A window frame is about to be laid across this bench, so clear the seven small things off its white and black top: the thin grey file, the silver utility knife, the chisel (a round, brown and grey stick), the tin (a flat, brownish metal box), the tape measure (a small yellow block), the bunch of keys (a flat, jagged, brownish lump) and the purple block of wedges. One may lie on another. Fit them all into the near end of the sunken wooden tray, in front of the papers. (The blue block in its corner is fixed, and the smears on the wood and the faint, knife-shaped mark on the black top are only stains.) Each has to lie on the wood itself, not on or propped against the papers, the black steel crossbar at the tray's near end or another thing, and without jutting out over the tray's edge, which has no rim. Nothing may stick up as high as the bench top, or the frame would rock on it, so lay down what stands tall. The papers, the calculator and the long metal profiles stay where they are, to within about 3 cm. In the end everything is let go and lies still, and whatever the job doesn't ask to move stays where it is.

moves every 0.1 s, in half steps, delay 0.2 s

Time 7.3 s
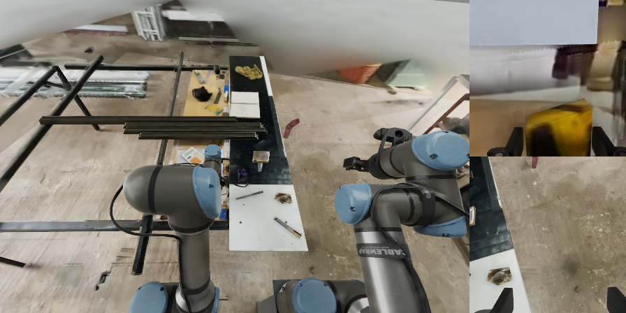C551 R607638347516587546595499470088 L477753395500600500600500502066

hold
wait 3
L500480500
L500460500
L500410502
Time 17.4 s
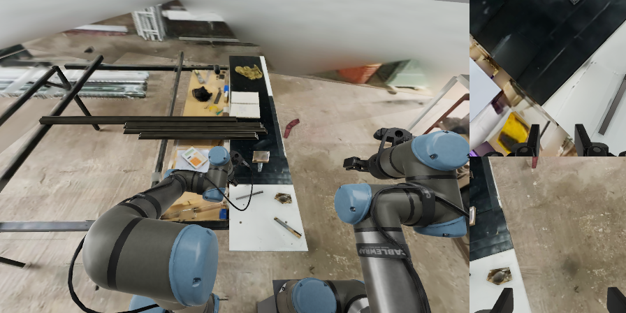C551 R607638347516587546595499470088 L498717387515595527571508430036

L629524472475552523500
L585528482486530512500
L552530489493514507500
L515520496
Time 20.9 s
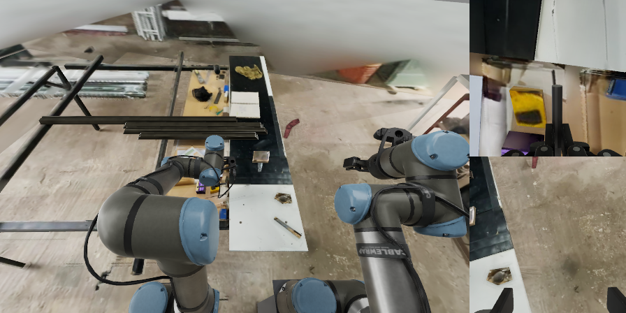C551 R607638347516587546595499470088 L481727386500600499515499401009

L354510520500514500491
L356522520502512500491
L377558515502510500491
L399586512500506500491
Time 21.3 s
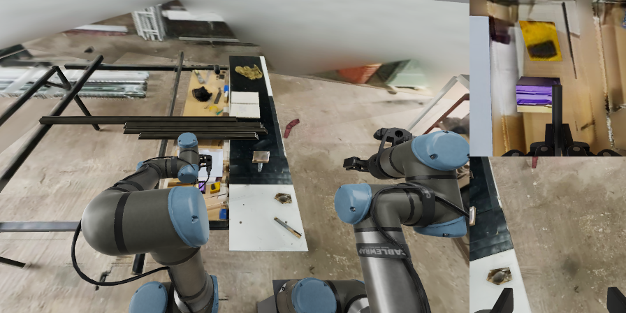C551 R607638347516587546595499470088 L451728390500600500505500400009

L447602507
L473600504
L498578500
L498560498
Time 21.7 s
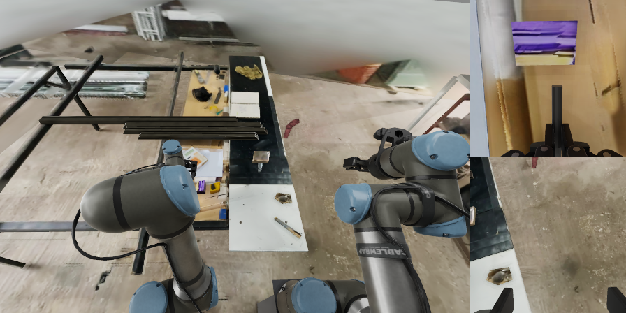C551 R607638347516587546595499470088 L435742393500600500502500400009

L500532498
L500522498
L500508500500500500514
L500504500500500500512
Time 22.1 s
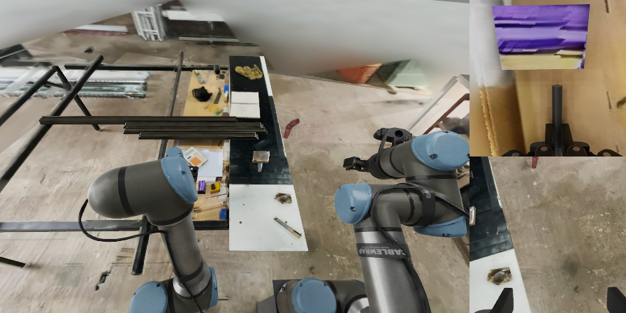C551 R607638347516587546595499470088 L434752392500600500502500400009

L500500500500500500512
hold
hold
hold
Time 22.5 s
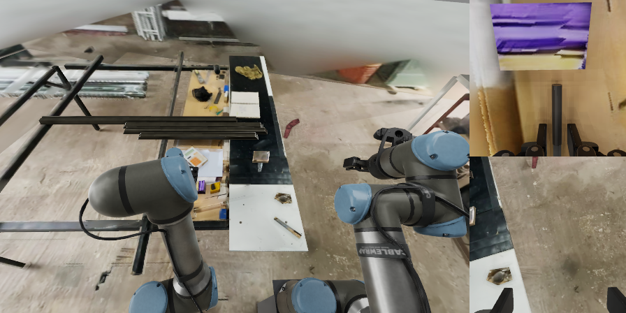C551 R607638347516587546595499470088 L434753392500600500502500400022

hold
L500482500
L500464500
L502414500
L504380501
L530358490502504500507
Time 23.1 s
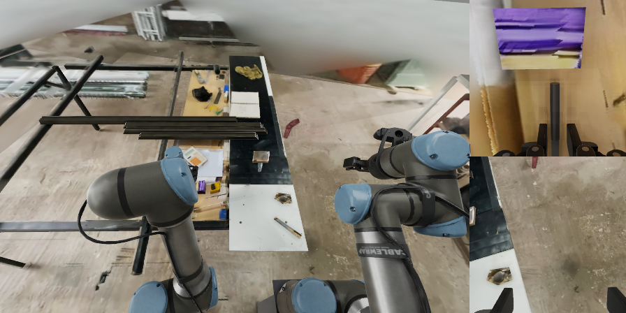C551 R607638347516587546595499470088 L435749392500600499502499400021

L556366478502508500507
L594394461500514500515
L614418454500516500509
L631450446500520500516
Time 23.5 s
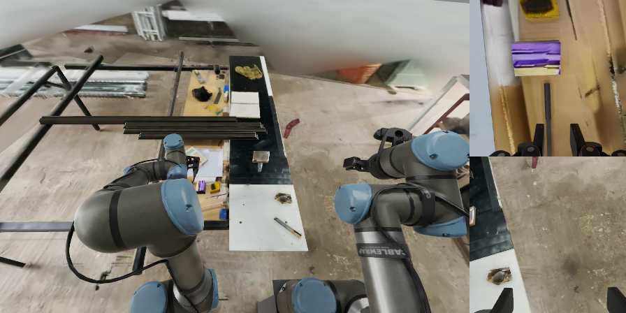C551 R607638347516587546595499470088 L441726389500600500499500400028

L636466440502520500509
L638484439500522500508
L640492437500522500500
L640498439500524500500
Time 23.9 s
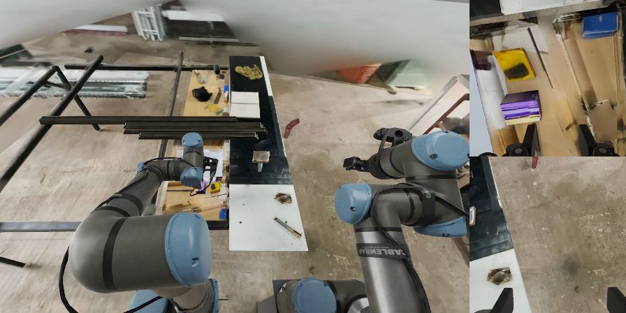C551 R607638347516587546595499470088 L464717380500600500487500401044

L640498439500526500500
L640498439500526500500
L640498439500526500500
L642500439500526500500
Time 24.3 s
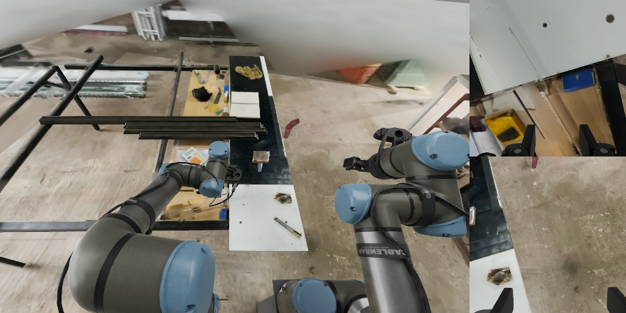C551 R607638347516587546595499470088 L489717368500600500471500404045

L640498441500526500500
L640498439500526500500
L640498439500524498500
L642500439500524500500
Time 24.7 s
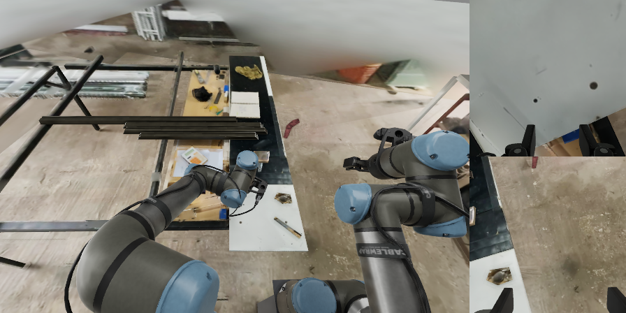C551 R607638347516587546595499470088 L515717357500600500456499410045

L640500439500522500500
L640504439500520500500
L640506439500518500500
L631516444500516500500
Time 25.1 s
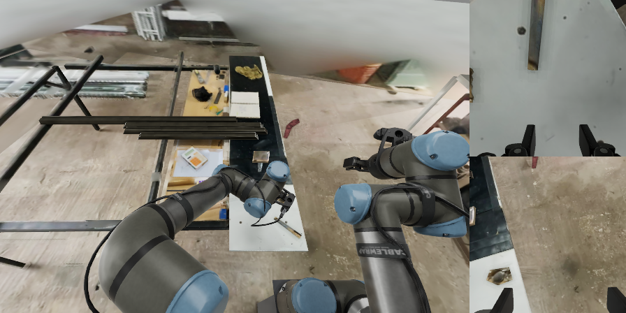C551 R607638347516587546595499470088 L540717346500600500443500418045

L621522446500514500500
L578530465500508500500
L547530478
L515520494
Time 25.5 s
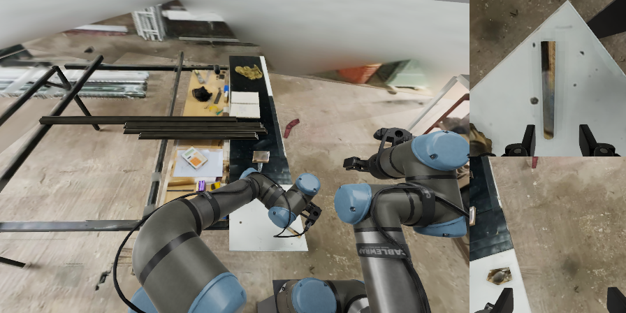C551 R607638347516587546595499470088 L562720336500600500436500423045

L508508497
hold
hold
hold
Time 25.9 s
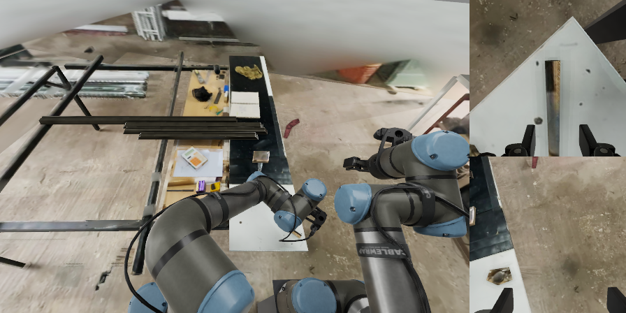C551 R607638347516587546595499470088 L566723335500600500435500424045

hold
L502514500
L504528499
L504554499
L500570498
L498568498
L498554498
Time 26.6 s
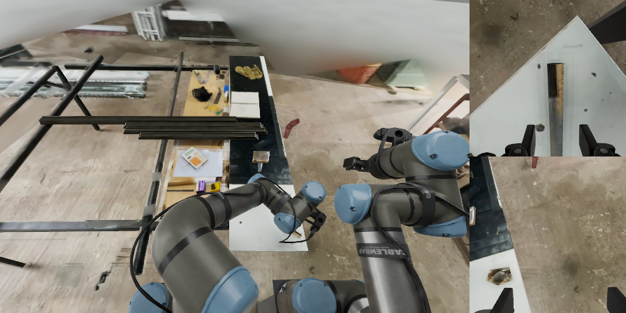C551 R607638347516587546595499470088 L567729335500600500435500424045

L498532498
L498524500
L498510500500498500484
L500506500500498500484
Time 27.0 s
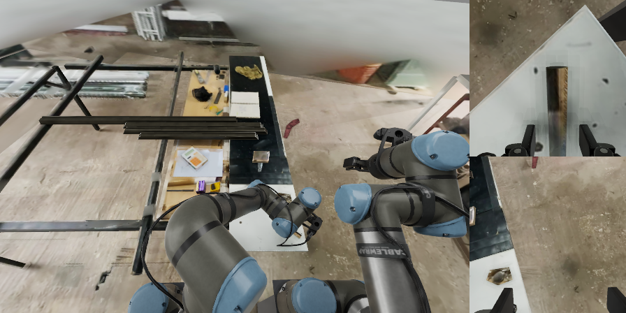C551 R607638347516587546595499470088 L567737335500600500435500424045

L498502498500498500460
L500500500500500500470
L498500500500500500471
L500500500500500500482
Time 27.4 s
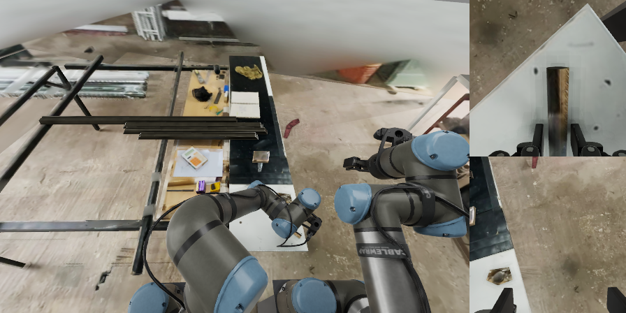C551 R607638347516587546595499470088 L567738335500600500436500423023

L500500500500500500482
L500500500500500500482
L498484500
L498466500
L465444517500498500490
L432434537500496500490
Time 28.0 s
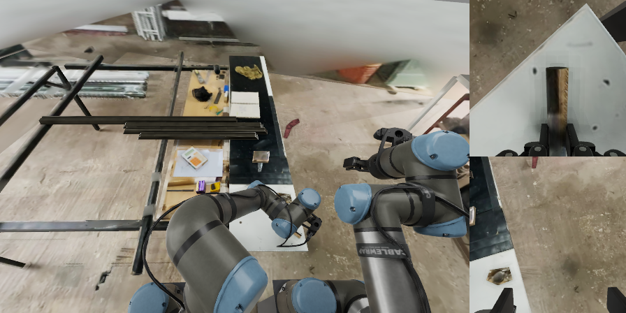C551 R607638347516587546595499470088 L567737334500600500436500423018

L387446557500490500490
L370466562500486500490
L355486568500480498490
L357492571500480498490
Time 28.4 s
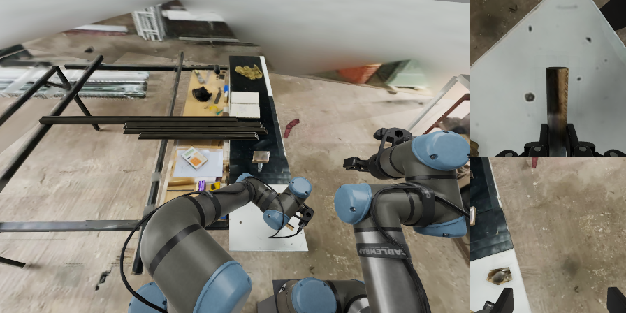C551 R607638347516587546595499470088 L553728341500600500439499421018

L357496571500478500490
L357498571500478500490
L355498570500476500490
L355498570500474500490
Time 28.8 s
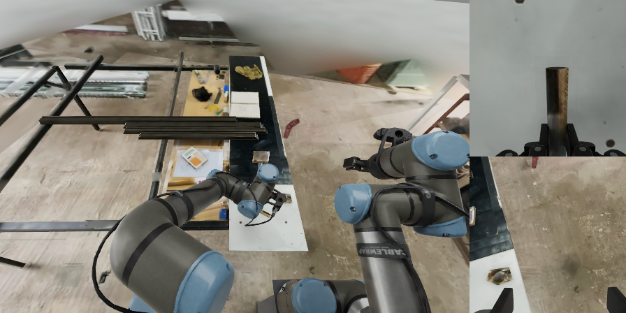C551 R607638347516587546595499470088 L527727354500600499450499414018

L357498571500474500490
L357500571502474500490
L357500571502474500490
L355498570500474500490
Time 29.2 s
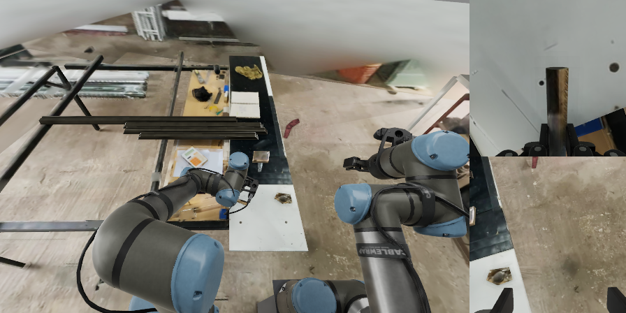C551 R607638347516587546595499470088 L501727366500600499464499407018

L355498570500474500490
L355498570500476500490
L357500571500476500490
L355500570500476500490
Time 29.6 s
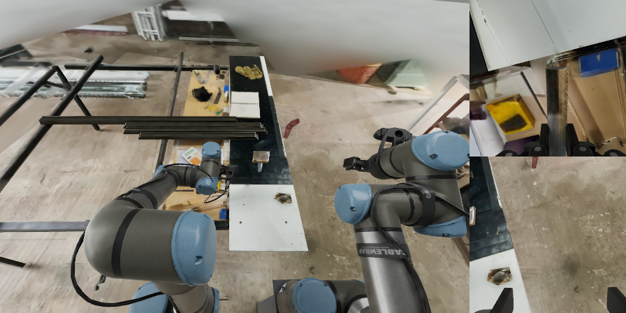C551 R607638347516587546595499470088 L475726379500600500480500402018

L357506571500478500490
L357510569500480500490
L367540566500484500490
L376566559500486500490
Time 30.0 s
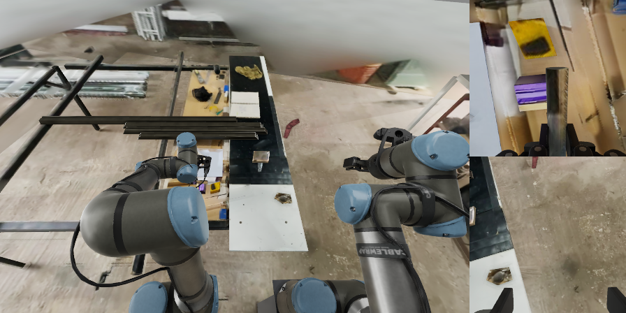C551 R607638347516587546595499470088 L449727392500600500494500400018

L422598539500492498490
L456608522
L491596505
L496576499
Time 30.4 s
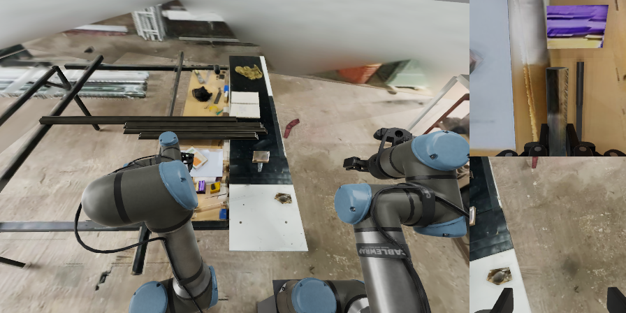C551 R607638347516587546595499470088 L430739401500600500502500400018

L500544498
L500530498
L500512500500500500514
L500508500500500500512
